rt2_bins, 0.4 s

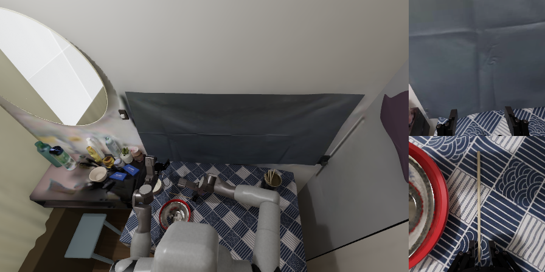R 438 64 28, 11 40 -91, 97 -25 0, 21. L 576 245 244, 96 -11 -26, -11 -99 -1, 70. Camera -54 -62 1183, 66 4 -75, 3 -100 -3

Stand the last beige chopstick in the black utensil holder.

0 128 128 122 128 128 128 177 128 128 128 128 128 128 0
